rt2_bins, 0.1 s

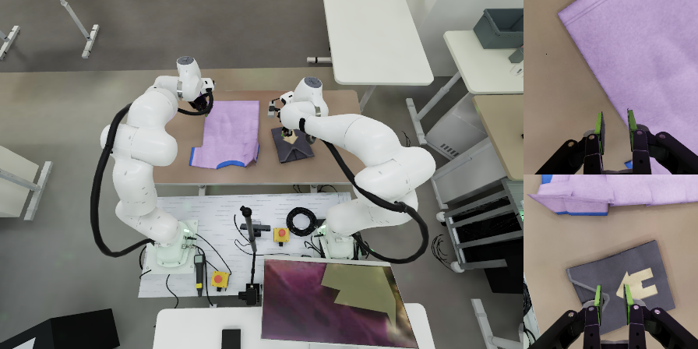R 438 -154 135, 3 23 -97, 99 -11 0, 31. L 608 268 74, -1 0 -100, -40 -91 1, 31. Camera -240 -25 1150, 41 -1 -91, -3 -100 0

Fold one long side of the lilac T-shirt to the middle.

0 118 123 129 128 128 128 165 123 129 126 128 128 139 165
